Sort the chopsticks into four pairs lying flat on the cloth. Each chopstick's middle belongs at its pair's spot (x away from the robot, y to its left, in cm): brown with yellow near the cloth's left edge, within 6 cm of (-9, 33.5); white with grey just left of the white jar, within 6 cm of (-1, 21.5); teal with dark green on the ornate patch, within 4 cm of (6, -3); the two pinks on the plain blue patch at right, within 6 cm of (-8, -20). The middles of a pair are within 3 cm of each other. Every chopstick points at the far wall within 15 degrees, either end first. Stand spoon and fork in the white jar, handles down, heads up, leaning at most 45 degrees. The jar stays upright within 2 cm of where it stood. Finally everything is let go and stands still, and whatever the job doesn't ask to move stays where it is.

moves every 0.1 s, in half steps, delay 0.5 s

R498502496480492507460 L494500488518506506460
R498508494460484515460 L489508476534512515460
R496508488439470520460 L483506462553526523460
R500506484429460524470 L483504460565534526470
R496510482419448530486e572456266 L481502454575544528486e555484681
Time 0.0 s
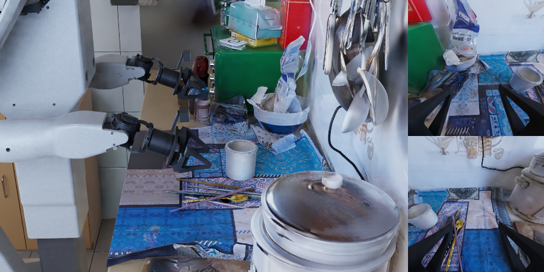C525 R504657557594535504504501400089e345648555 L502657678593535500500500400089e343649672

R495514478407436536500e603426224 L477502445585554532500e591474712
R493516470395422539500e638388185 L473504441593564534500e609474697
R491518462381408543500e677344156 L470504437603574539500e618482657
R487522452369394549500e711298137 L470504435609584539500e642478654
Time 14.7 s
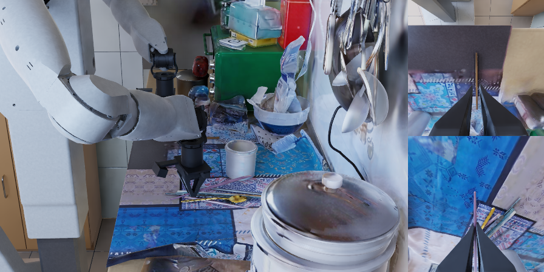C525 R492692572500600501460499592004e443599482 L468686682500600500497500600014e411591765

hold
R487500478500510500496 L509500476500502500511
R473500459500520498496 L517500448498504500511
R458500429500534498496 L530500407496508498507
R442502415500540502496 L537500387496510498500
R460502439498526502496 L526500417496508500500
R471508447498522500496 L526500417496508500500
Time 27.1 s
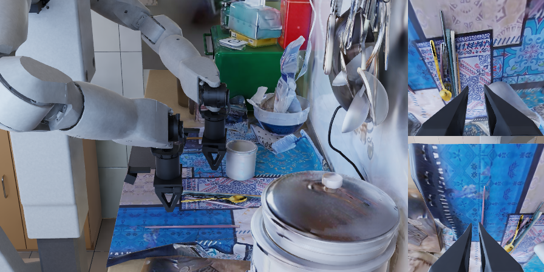C525 R479686543500600500498500600013e419585465 L513688600500600500510500599030e464619696

L551530473e514478430
L518520486
L502510500
L502500506
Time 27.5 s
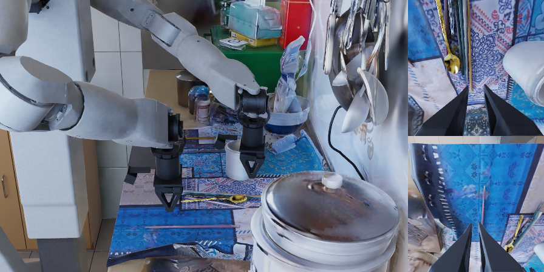C525 R479686543500600500498500600013e419585465 L539688589500600500514500599030e473613676

L502498504
L504498506
L504498504
L504500504
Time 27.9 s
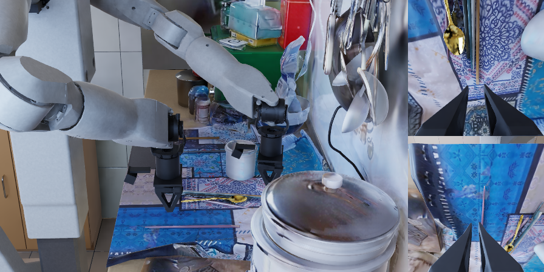C525 R479686543500600500498500600013e419585465 L544692585500600499516501599030e476609664

hold
hold
hold
L506526498
L514554498
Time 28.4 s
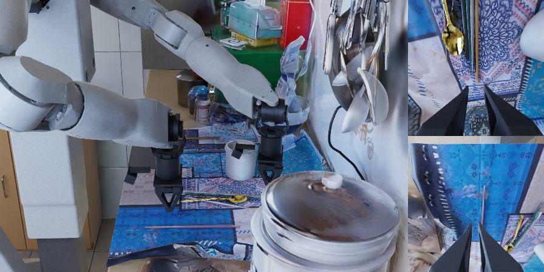C525 R479686543500600500498500600013e419585465 L545692585500600500515500599030e476609664

L510554504
L492542494
L488524486e500496484
L494516490e502494488
L502506494
L504508498
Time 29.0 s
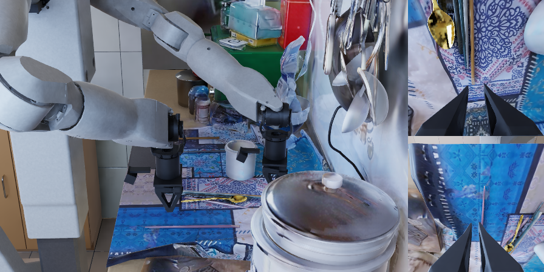C525 R479686543500600500498500600013e419585465 L549699588501600501514499599030e475610661

L500508498
L498506496
L496506496500500500470
L496506496500500500470
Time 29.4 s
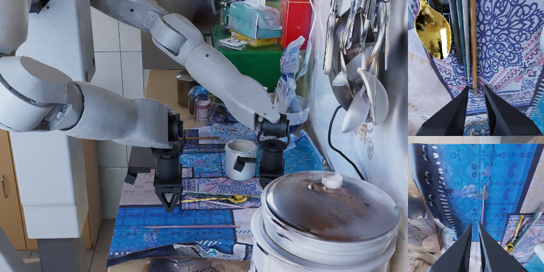C525 R479686543500600500498500600013e419585465 L547702586500600500515500599030e475610658

L496506500502500500483
L496506502502500498494
L496506502502500500494
L498504500500500500494
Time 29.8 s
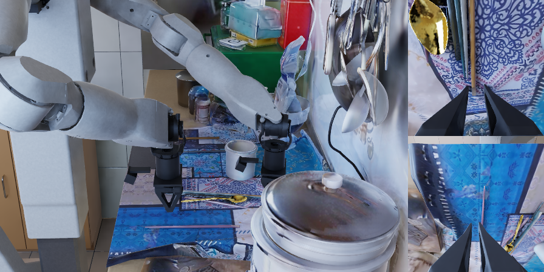C525 R479686543500600500498500600013e419585465 L547703586500600499515501599017e475610657

L496484498
L496464502
L498444498
L506432500
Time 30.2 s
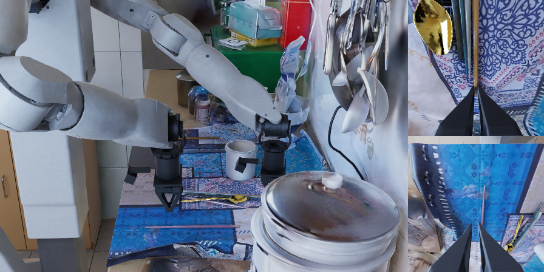C525 R479686543500600500498500600013e419585465 L547703585500600499515500599007e475610657

L512450500
L510476500
L506492500
hold
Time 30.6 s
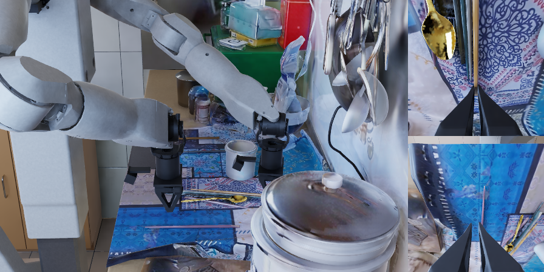C525 R479686543500600500498500600013e419585465 L545699585499600501516500599007e475609660

hold
L502496498
L502496500
hold
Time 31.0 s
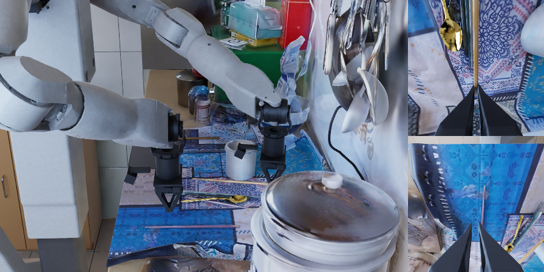C525 R479686543500600500498500600013e419585465 L546692585500600500515500599007e477607664

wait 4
L472500505
L444500511500498500494
L406502518500496502494
L385508527
L375508529498496502494
L375504529
L375504537500496502494
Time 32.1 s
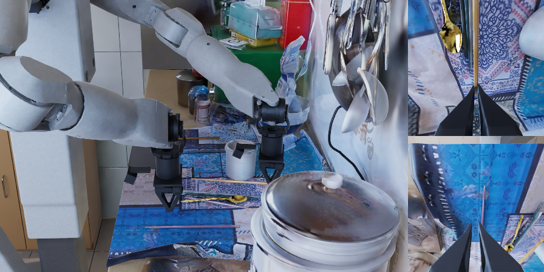C525 R479686543500600500498500600013e419585465 L542691585501600500515500599007e476609669

L375504541
R497502530500502500512 L383504553500496502494
R494502562500506500512 L388504565500494502494e444528587
R491502610504508500508 L408504588e440520597
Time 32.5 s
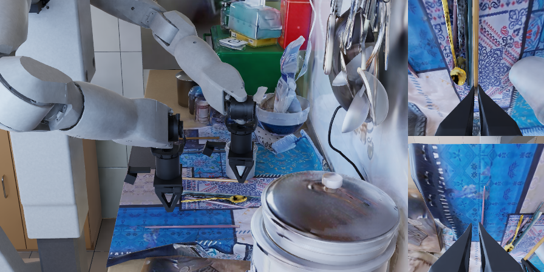C525 R479686543500600500498500600013e419585465 L519691590502600500511500599007e471614685

R488504640504510500500 L417508602500494502494
R486504644504510500500 L449506619502494502494
R488504598504506502500 L482502582
R488504594504506502500e531558549 L496502586502496498494
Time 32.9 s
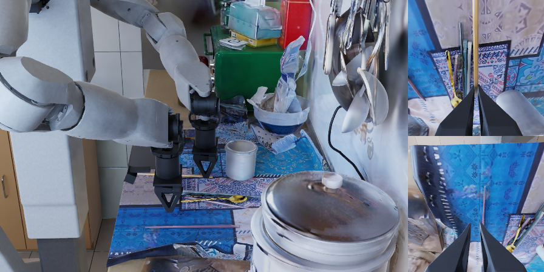C525 R479686546501600498501502600023e422588467 L496691599501600500508500600007e463618702

R495504554500506500500e515542534 L497498548
R490514576502508500500 L498496570498498500494
R483518600502510502500 L511500604e452476575
R488530586502506502500 L527502633502494500494e444466587
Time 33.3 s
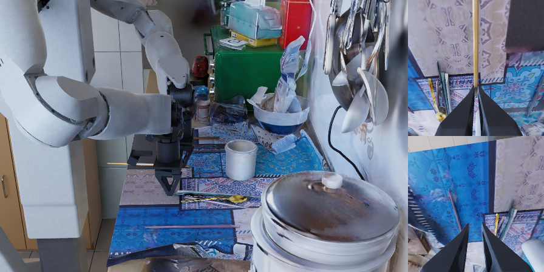C525 R477686571501600501507499600024e431598476 L484692619499600501504500600007e453618719

R490540560 L534506643504492500494
R492532518 L541506627502494502494
R498516498 L555500619
L571494612
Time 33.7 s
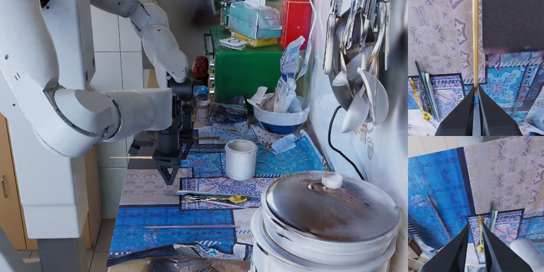C525 R477687583501600499515501599024e436607484 L485691630501600498504502600007e447614730

L575494610502496498494
L569502602502494498494
L564508596
L540526563
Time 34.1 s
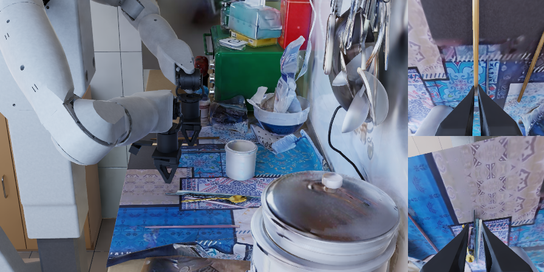C525 R475692591500600500515500599024e440613491 L492693656499600499500501600007e439606744

L523540535
L508540510
L496534492
L492524488
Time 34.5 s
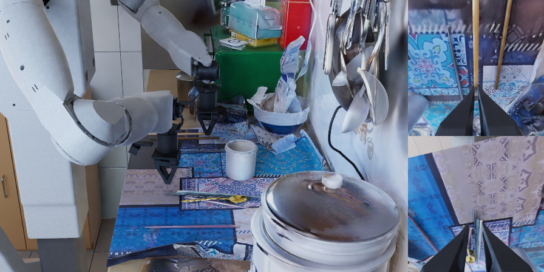C525 R475692591500600500515500599024e440613491 L506693675500600499498501600007e437601749

L496518492
L500512496
L500510498
L498506496
